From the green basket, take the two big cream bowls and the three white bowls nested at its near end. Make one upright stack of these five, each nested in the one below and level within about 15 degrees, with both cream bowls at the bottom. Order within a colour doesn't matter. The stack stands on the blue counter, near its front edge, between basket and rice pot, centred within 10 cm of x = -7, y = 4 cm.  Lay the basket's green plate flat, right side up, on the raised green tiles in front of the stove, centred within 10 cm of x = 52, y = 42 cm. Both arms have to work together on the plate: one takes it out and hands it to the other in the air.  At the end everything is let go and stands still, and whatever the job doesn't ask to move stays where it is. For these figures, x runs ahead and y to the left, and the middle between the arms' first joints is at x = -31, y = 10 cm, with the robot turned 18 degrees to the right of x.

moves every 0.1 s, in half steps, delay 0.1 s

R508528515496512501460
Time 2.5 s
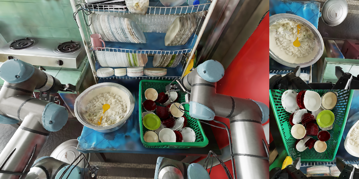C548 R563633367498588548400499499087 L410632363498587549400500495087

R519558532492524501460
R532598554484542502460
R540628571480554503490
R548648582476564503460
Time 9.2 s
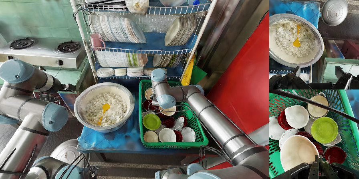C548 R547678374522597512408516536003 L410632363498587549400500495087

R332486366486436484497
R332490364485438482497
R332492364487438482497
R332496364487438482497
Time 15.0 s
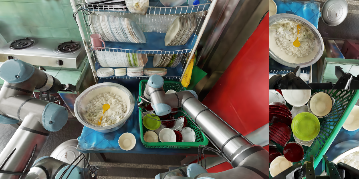C548 R524684378489598519412499453026 L410632363498587549400500495087

R643496674504500530500
R643498674502500530500
R645498674502498530500
R645498672502498530500
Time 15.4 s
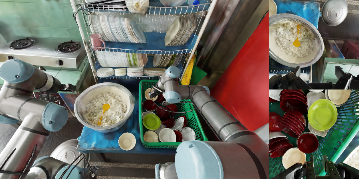C548 R541683398477595520413489452026 L410632363498587549400500495087

R641514672502498528500
R637530671502498528500
R615572658503500524500
R595610646503500520500
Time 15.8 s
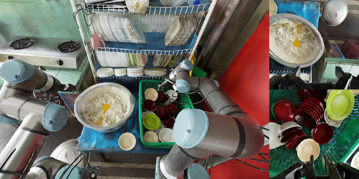C548 R557685419466592520415479452026 L410632363498587549400500495087

R565636616502500514500
R541648593501500508500
R523616561
R511580539
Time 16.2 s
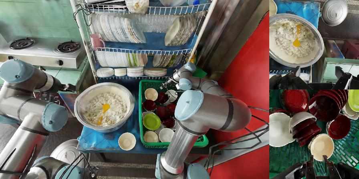C548 R566699434460589521417474452026 L410632363498587549400500495087

R507546521
R504522512
R503510508
R503504504
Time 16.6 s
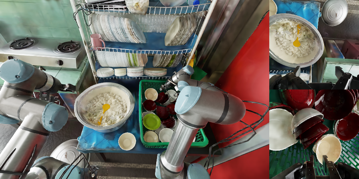C548 R567707437459589521417473452026 L410632363498587549400500495087

hold
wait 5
R489520506502500502500
R478540513
R466562519
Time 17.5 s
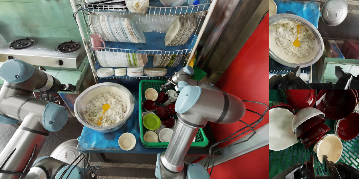C548 R567708438459589521417473451026 L410632363498587549400500495087

R459580522503500504500
R460578520
R464572517
R467562513
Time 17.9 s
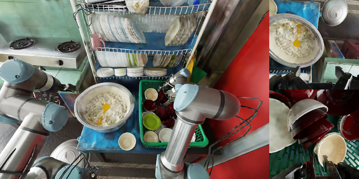C548 R563715440458588523417473451026 L410632363498587549400500495087

R471556512
R479544507
R484532504
R488522502500500500474
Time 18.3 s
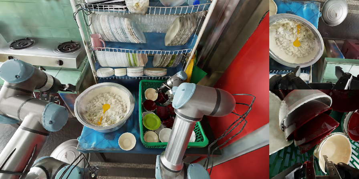C548 R560722442458588523417473451026 L410632363498587549400500495087

R492516501500500500474
R494510499500500500474
R496508499
R498490498500500500490
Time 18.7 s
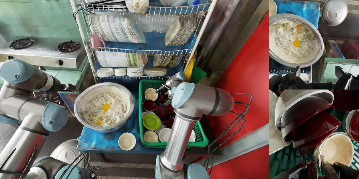C548 R559723443458588523417473451007 L410632363498587549400500495087

R500476498
R499462496
R499448496
R499430492
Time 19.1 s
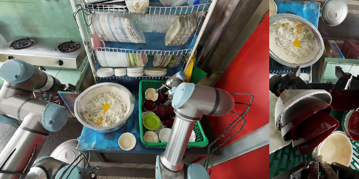C548 R559722442458588523417473451002 L410632363498587549400500495087

R500418486
R498398470
R498382458
R489366437
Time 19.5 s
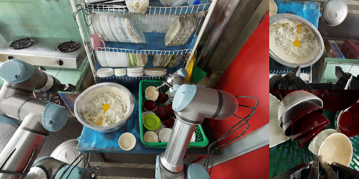C548 R559713441458588523417473451002 L410632363498587549400500495087

R478358418
R471362407
R464370402
R471406423
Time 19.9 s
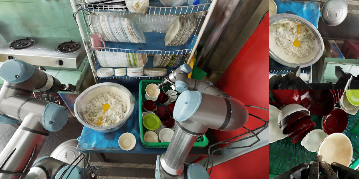C548 R557696432458588523417473451002 L410632363498587549400500495087

R478438446
R488466469
R494482483
R497490492
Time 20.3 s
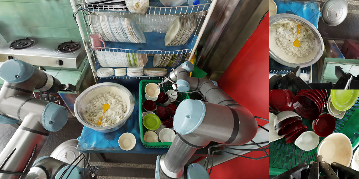C548 R554687425458588523417473451002 L410632363498587549400500495087

R497496496
hold
hold
hold
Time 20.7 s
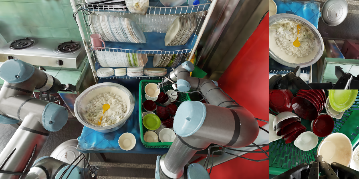C548 R554686424458588523417473451002 L410632363498587549400500495087

hold
hold
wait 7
R486474474496516503498
R473450449493532505498
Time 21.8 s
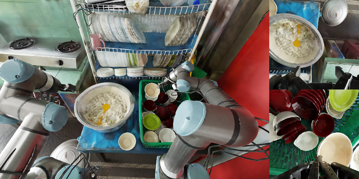C548 R554687424458588523417473451002 L410632363498587549400500495087

R450434406489554510498
R434428372486570514498
R418442344484580516498
R409458327482586517498
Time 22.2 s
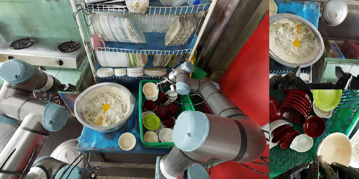C548 R549680415460587528410469468002 L410632363498587549400500495087

R403476316482588517498
R403486310480590517498
R402494308482590519498
R402496308482590519498
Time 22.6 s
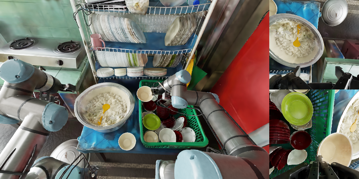C548 R537676394465587535408462505002 L410632363498587549400500495087

R402498308482588519498
R402498308482588519498
R404500307482588517498
R404500307482588517498
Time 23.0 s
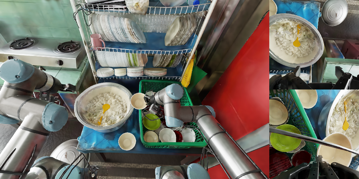C548 R525675371473588539419457540002 L410632363498587549400500495087

R404498307482590517498
R406498305482590517498
R406498305482590517498
R406498305482590517498
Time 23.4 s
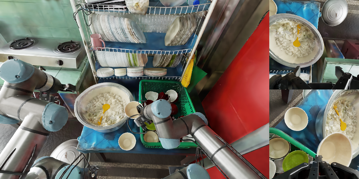C548 R513675348482590540443457570002 L410632363498587549400500495087

R409520313484586516498
R410546321486582516498
R432598362490562512498
R454642403493544507498
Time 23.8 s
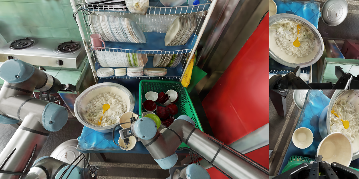C548 R502677327490592539474460588002 L410632363498587549400500495087

R476678443497524505498
R490700469498512502498
R498694484500506500498
R503684490
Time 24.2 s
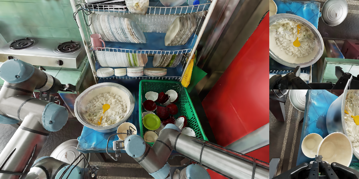C548 R497696318493592538488461591002 L410632363498587549400500495087

R505636493
R505590495
R505550495
R504526497
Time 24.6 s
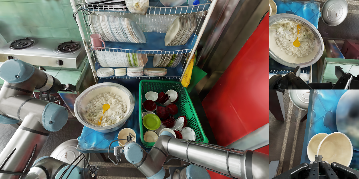C548 R497714318493592539488461591002 L410632363498587549400500495087

R504512497
R502508498
R502504498
hold
